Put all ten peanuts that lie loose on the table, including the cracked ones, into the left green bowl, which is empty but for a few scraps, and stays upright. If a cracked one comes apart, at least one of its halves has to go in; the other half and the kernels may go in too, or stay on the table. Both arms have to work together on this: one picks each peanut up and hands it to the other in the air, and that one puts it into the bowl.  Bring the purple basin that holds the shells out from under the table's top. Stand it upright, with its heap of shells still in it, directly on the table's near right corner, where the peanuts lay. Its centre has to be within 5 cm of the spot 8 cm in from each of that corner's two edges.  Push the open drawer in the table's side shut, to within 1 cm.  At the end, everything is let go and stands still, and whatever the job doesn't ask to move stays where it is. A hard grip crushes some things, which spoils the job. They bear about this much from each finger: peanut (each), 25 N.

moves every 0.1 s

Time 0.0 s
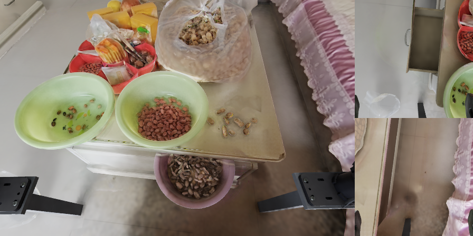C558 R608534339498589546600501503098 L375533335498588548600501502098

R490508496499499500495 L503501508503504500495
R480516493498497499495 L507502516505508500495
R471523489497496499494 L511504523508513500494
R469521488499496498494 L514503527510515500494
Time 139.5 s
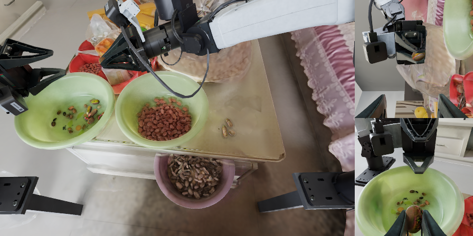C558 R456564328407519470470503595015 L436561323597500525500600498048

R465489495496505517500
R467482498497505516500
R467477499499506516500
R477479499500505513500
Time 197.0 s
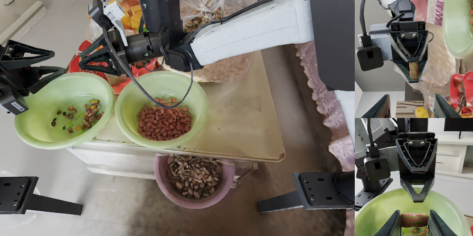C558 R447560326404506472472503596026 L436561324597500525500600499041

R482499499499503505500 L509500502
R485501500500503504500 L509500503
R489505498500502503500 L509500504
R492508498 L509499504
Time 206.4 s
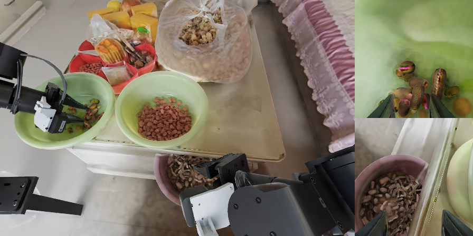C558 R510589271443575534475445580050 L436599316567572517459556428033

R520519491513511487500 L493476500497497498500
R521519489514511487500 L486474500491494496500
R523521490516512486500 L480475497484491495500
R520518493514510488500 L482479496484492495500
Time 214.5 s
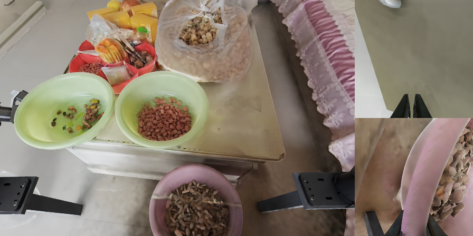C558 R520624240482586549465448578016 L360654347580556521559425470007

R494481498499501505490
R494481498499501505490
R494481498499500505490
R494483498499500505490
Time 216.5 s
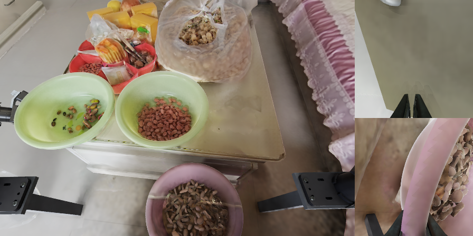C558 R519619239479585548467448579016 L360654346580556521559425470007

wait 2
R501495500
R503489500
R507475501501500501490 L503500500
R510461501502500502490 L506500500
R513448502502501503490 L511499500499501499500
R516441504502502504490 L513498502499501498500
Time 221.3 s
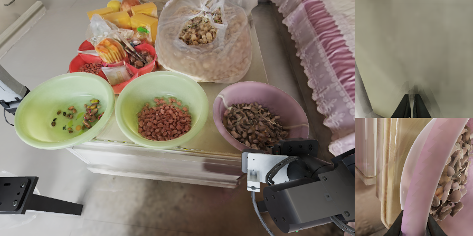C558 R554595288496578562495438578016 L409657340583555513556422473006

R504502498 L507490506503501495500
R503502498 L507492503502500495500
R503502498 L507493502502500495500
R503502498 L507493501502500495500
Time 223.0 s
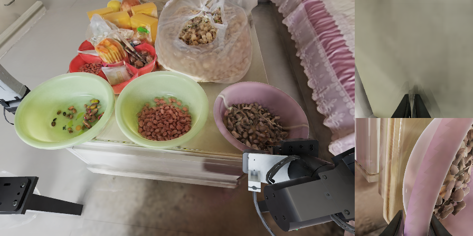C558 R556596288499580560493440580033 L409656341583554514556422472006

R500500500500501500524 L483487503501501495500
R490496503504500505500 L472486503501500495500
R487488499505500506500 L462487501
R487481495505500507500 L454491499
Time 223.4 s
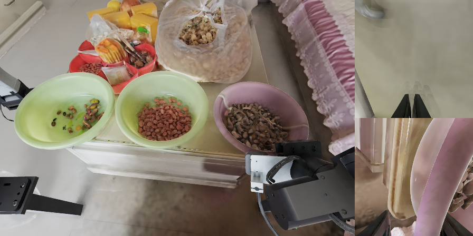C558 R558596287502581558491442581045 L404651345587548515550419469006

R488470489504500507500 L454493495498499502500
R490461486504500506500 L457495491497501503500
R494458487504501505500 L469499488496502503500
R498461490504502504500 L479504485495502504500
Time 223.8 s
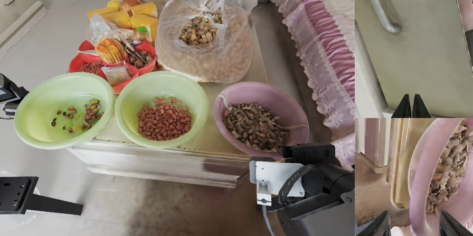C558 R555587281499581559491441580045 L395647348587546518549419467006

R501466494503503503500 L487508482494502504500
R502476498503502503500 L488510483494502505500
R500479499502502503500 L487511485494501505500
R499480498502501504500 L487511486494501505500
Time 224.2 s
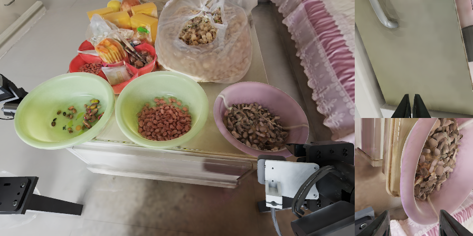C558 R556581280501579561492440579045 L394647346587546516549419468006

R496479497501500505500 L489511488495501505500
R495481497501500505500 L491509491496501504500
R496482498500500505500 L496508494498501503500
R496483497500500505500 L499506496
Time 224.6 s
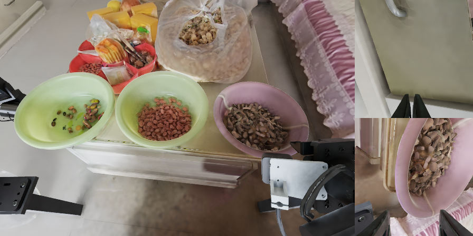C558 R556578280502579561492439579045 L391648344586550514552420470006

R495483497500500505500 L500504498
R495484497501500505500 L501503499
R495487498501500505500
R495490498501500505500
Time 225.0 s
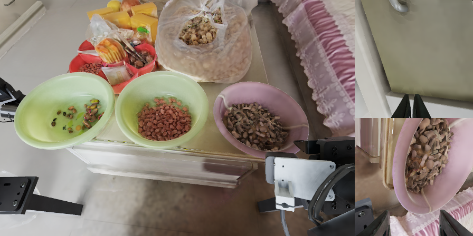C558 R556576279501579561492439579045 L392649343585550513552420471006

R495492499501500505500
R494492499500500506500
R493492499500500506500
R493492499500500506500
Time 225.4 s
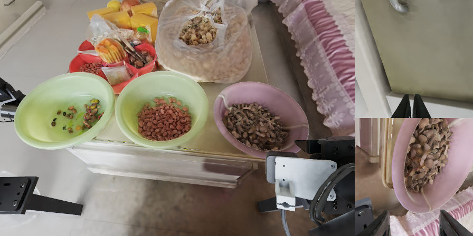C558 R556575279501579561493439579045 L392649343585550513552420470006

R494493499500500505500
R496495500501499504500
R498497501
R498498502
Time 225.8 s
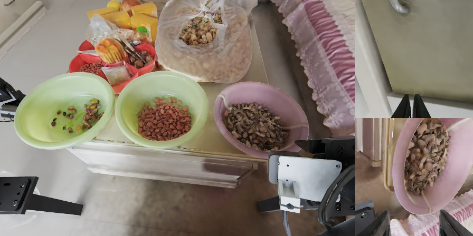C558 R555574279498580560495440580045 L391649343585551514552420470006

R499499502
hold
hold
hold
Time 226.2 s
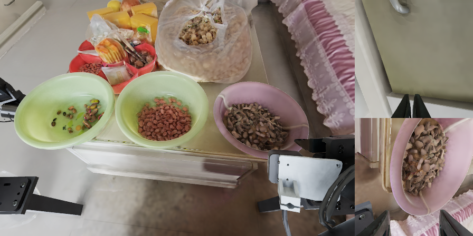C558 R555573279497579561495439579045 L391649344585550514552420470006

hold
hold
hold
hold
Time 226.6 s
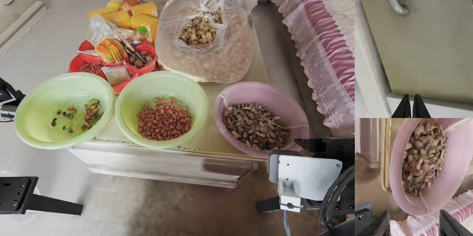C558 R555573279497579561495439579045 L392649344585550514552420470006

hold
hold
hold
hold
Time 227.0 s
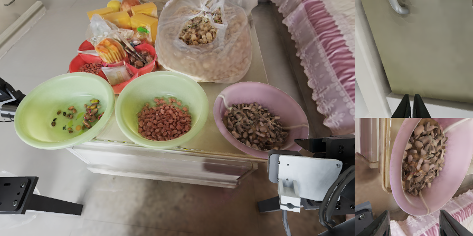C558 R555573279497579561495439579045 L392649344585550514552420470006

hold
hold
hold
hold
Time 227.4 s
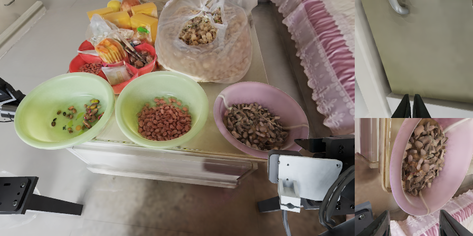C558 R555573279497579561495439579045 L392649344585550514552420470006

done
